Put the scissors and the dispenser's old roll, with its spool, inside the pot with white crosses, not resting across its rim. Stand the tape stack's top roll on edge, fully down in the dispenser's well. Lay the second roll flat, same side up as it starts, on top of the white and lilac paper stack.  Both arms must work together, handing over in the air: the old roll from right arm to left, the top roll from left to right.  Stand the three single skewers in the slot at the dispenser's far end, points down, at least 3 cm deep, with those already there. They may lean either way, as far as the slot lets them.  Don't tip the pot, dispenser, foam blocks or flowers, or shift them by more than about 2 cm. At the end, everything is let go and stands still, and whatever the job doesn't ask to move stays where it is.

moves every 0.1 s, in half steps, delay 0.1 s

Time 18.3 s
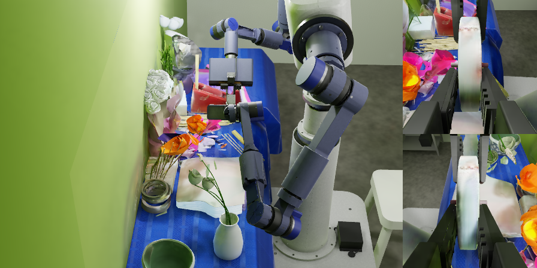C538 R526826699498558418400500502012e587827805 L525827690502557582600500498013e543807548

L500500500500500500492
L500500500500500500495
L500500500500500500495
hold
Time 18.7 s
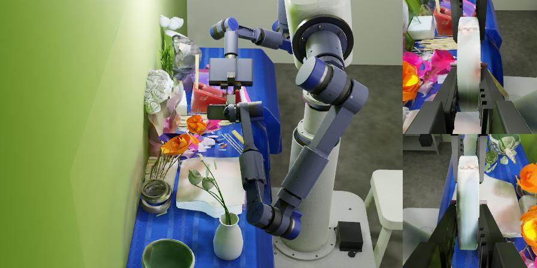C538 R526826699498558418400500502012e587827805 L525827690502557582600500498012e543807548

hold
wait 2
R500500502500500500518
R498500500500500500518
R500500500500500500512
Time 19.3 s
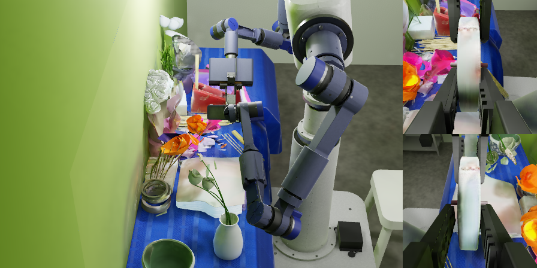C538 R526826699498558418400500502024e587827805 L525827690502557582600500498012e543807547

hold
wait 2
R499494508 L499492490
R499488516 L501486480
R500486530502504498500 L495474450496496500490
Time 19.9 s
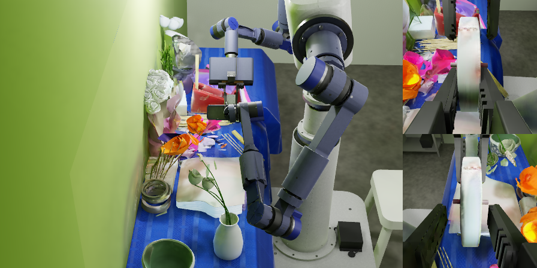C538 R526825699498557418400500502030e587827805 L525826689502557582600500498012e544806546

R500486538504506498500 L489466425492490499490
R497490548506512498500 L482464403488480499490
R496492556508518498500 L477466389484474497490
R494508564512528495500 L475468383480474497490
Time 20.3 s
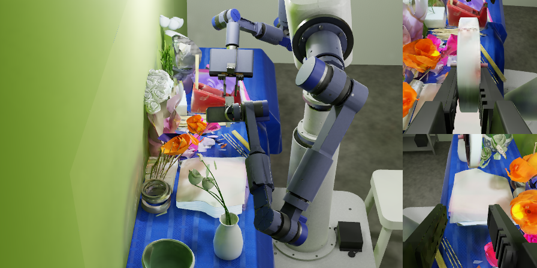C538 R525822708494560420400502509030e588827810 L522819672494563578600499509012e548800535

R492524569516538493500 L475466383480474497490
R490528571518542493500 L473470385482472497490
R491528573520542493500 L469472386482468497490
R490530571520540493500 L459482390482462493490
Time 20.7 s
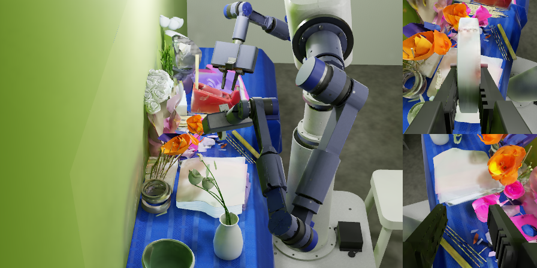C538 R523826723476569432407504537030e598826815 L516812647481573565596499530012e554790522

R490530567517540491500 L449490393483460491490e528470468
R488532565517540491500 L437498396485454489490e523480479
R488532563517540491500e519500489 L433506398487448487490
R475544546517538485500e494508466 L430506398487448487490
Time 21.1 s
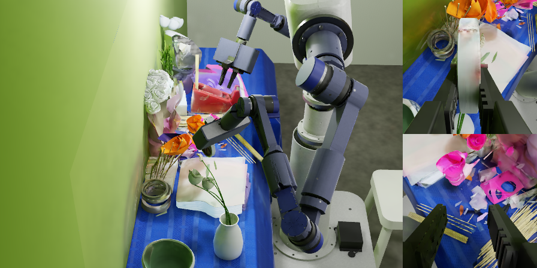C538 R521833738463580452423503564030e604826813 L505811625468582548581497559012e559783516

R464556530517536481500 L428508398485448487490
R455562517517536477500 L430510400487448487490e480504507
R453566511516534475500 L432510404487448487490e477508511
R448566503514532475500 L442528413489450487490
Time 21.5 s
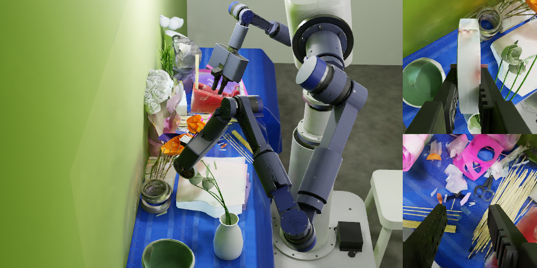C538 R513846744466590474444503583030e600828801 L490813603463589525551497586012e557782515

R446568501514532475500 L447542421491454487490
R448570499514530475500 L462566430493458484490
R448570499512528475500 L472582442495460484490
R460566499509522483500 L485600451497462484490
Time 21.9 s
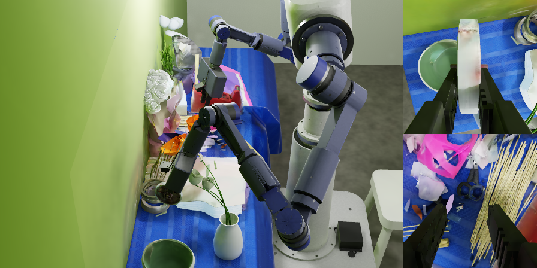C538 R502862745480598490466502594030e588829787 L480824587467594507518499598012e555783517

R472562498505514490500 L489610455499464484490
R482556499504508494500 L492602460499470484490e513538523
R484546501504506496500 L494590466499472486490e508538526
R492536500 L497562480500480492490
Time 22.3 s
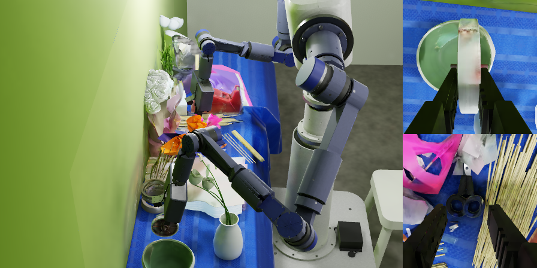C538 R497874745487599496475500597030e583828781 L477845577477597499493499600012e557789520

R496526498 L499538488500490494490
R498514500 L500516494
L500504498
hold
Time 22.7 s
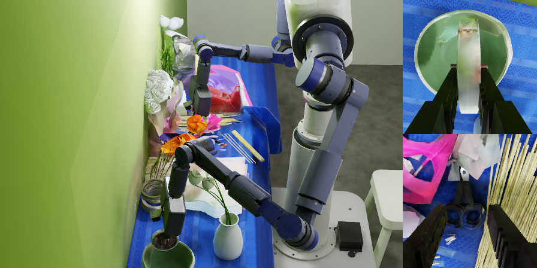C538 R496878745488599497476500597030e582828781 L477852574481598497485501599012e558791522

hold
R498508498 L500506500506500500490
R496516496 L500512500514502499490
R498524496 L502526496532502496490
R496526494498498500500 L503538492546502495490
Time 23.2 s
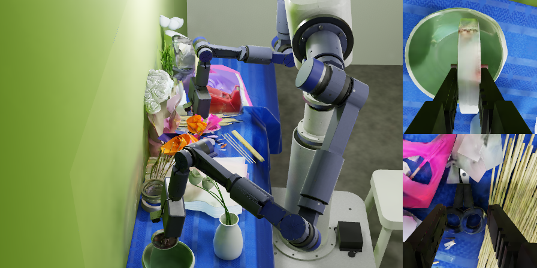C538 R495881744487599497476500597030e582828781 L477854575482598506487491599012e560791520

R496530494 L505546488554504495490
R494534494 L505552488562504492490
R496526496 L503550490558502492490
R498518498 L504548494554500493490
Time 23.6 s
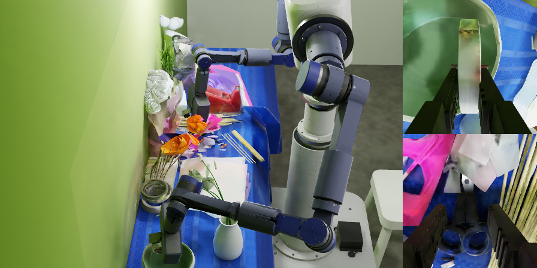C538 R494887743488599496475500597030e582828781 L477864572487588545490453588012e570790517

R498514498 L502540500534500494490
R498512498 L500532504516500497490
R500510500 L498524506e497522520
R500508500 L500522504
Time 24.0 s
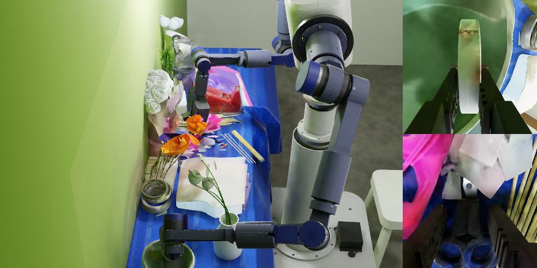C538 R494890743488599496475501597030e582828780 L477872572490577563489436576012e570796522

R500506500500500502493 L500512504500500500517
R498502500500500502493 L500504502500500500517
R500502502500500500486 L500502500500500500510
R502498500500500500486
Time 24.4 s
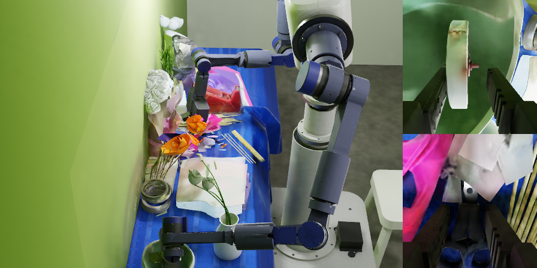C538 R493890743487599496476500597022e582828780 L477874573490577563489436576028e569798523

R502500500500500500488
R502502500500500500493
R500500500500500500493
R500500500500500500493
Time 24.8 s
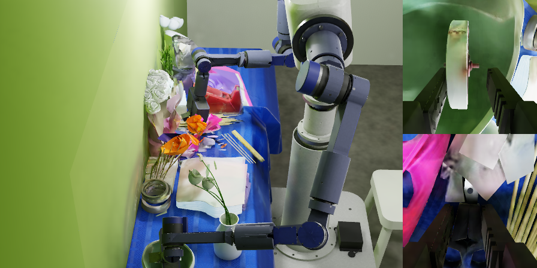C538 R493890743487599496476501597019e583828780 L477874573490577563489436576028e569798523

hold
hold
hold
R506494502502500494490 L501488492
R512490503503500490490 L503478484
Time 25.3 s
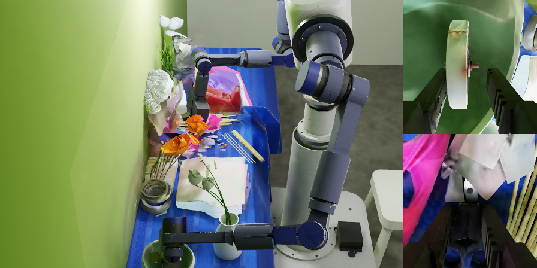C538 R494890743487599496475501597019e582828780 L477873572490577563489436576028e569797523

R522488507503500486490 L504462474496502502500
R531486508503500482490 L506452470492504504500
R541484509505500482490 L505440484475514512500
R549484511505500484490 L506432500459524519500
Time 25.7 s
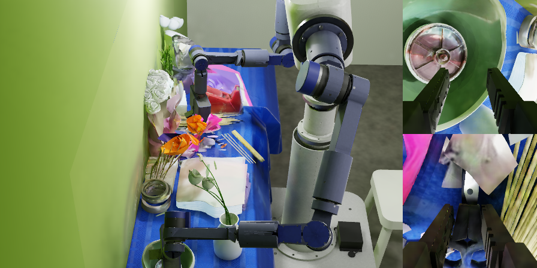C538 R500888745499600499475500597019e580827780 L478865568489580559493440580028e571793519

R555478515501496490490 L504426508451530523500
R557472514500494496490 L503426512449532525500
R553452513495488510490 L505426516451532525500
R545432511490484525490 L505428518455532525500e482486495
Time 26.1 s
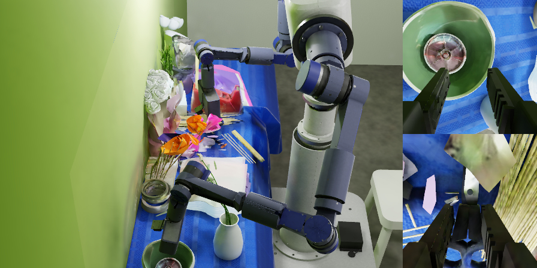C538 R510881746503600499472502596019e586828782 L480850570485594531520472594028e571784513

R543420509488480533490 L518432533470538526500e496490494
R539410508486476539490 L533432552484546525500
R530416498480472537490 L553442571501552520500
R525424490478472535490 L565448584515556517500
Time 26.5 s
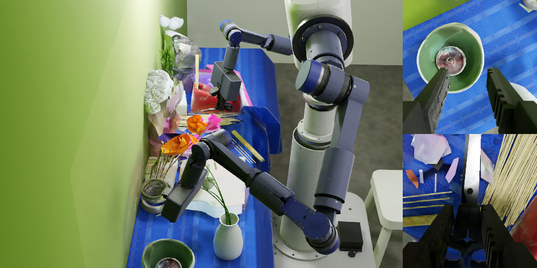C538 R518864747479597487456503590019e603828796 L485835580474594520552496586028e571780511

R521432485476472534490 L572450588521556515500
R519440481474470532490 L574450588521556515500
R515446477474468530490 L574450590521558515500
R512448473474468528490 L574450590523558513500e514508503
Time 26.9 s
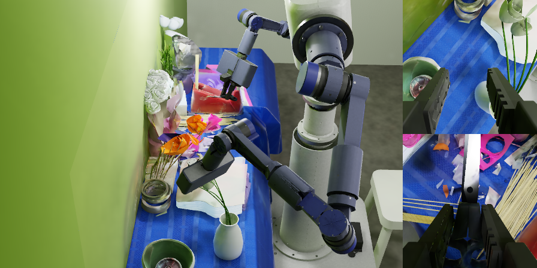C538 R522849743462585463437506577020e616823815 L500824599477587544584494554028e578775507

R512450471472468526490 L572450592523556513500e505524512
R512452471472468526490 L570452594523554515500
R510454469474470526490 L557464603531542512500
R510456465473470524490 L543476610539530508500
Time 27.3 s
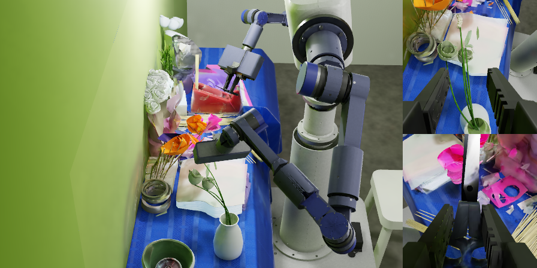C538 R524838737458565437419505558020e619814836 L514814619491575565599499515028e579779510

R507460449467468520490e462464566 L532492620548518505500
R504462436463466518490 L522502627554508501500
R503466422461468514490 L522506627554504497500e544602587
R501470414461468510490 L522504627554504497500e544604601
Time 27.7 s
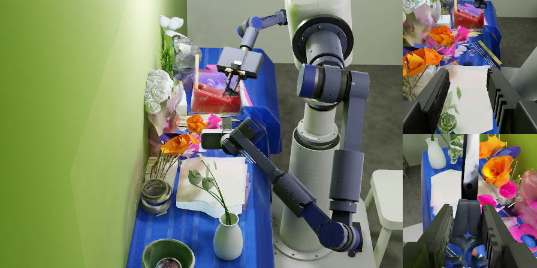C538 R526830725469541414406502535020e612809846 L520813644498547588600501502028e583795521

R498472410460470508490 L520502627554504499500
R498474412462472506490 L518502623550504499500
R499476422466474506490 L513504615534504498500
R498478432470478506490 L509504610520502497500
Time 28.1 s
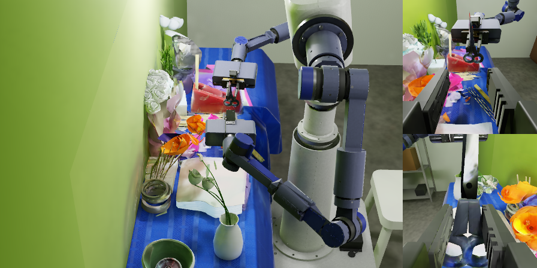C538 R526826709485516402401502515020e604817835 L524814667501516599600502499028e590812540

R499484452480484503490 L503502576508500500500
R498488468488490501490 L501500544
R499494486494496502490e496510474 L499500518e501510522
R500498496e503504486 L500498504e505506514
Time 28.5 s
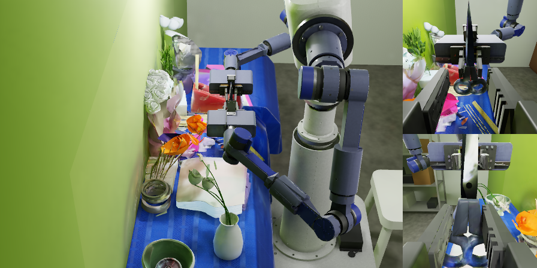C538 R526822698498500400400500502020e598823822 L525815684502507600600500498028e588819553

hold
hold
hold
L501500516
L504498532
